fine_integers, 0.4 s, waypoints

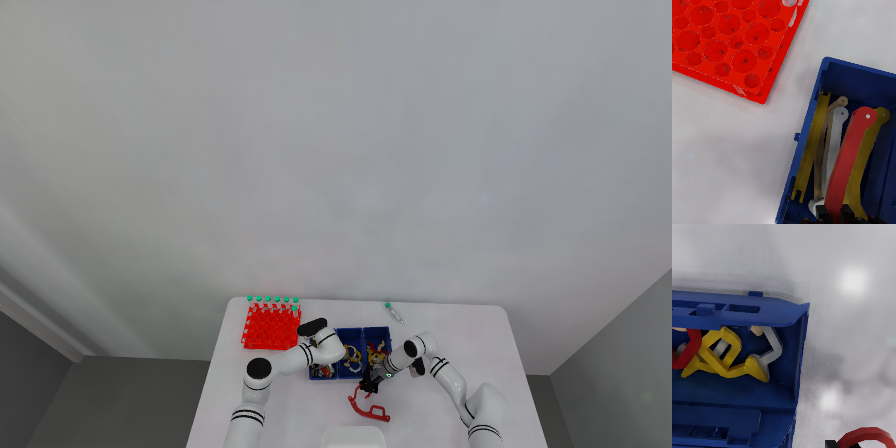R 360 -44 70, -4 45 -89, -99 -10 -1, 10. L 424 95 82, 18 11 -98, 35 -94 -4, 12. Camera -58 28 1317, 68 1 -73, -1 -100 -2
35971,-4363,6970,-20650,18567,4832,974,42358,9540,8162,-30060,-5403,-3032,1213

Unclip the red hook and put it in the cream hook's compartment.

35916,-4245,7125,-21279,18213,4908,0,42982,9663,6605,-29819,-7348,-2808,0
